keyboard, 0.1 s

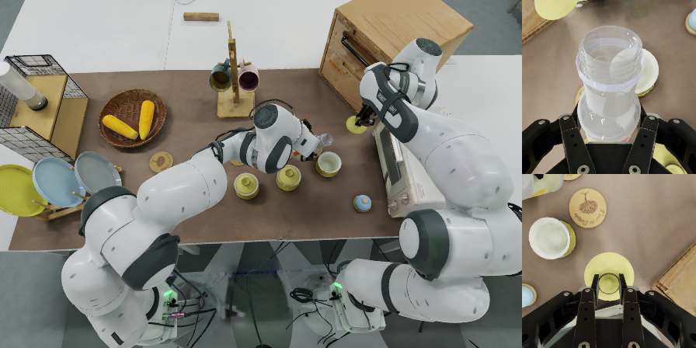R 349 845 558, -17 99 4, 25 0 97, 29. L 185 883 472, 50 84 21, 4 22 -98, 63. Camera 1025, 0 92 38, 100 0 0

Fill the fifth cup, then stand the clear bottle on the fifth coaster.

R> x28 L> a1 f10 w1 i1 j3 x40
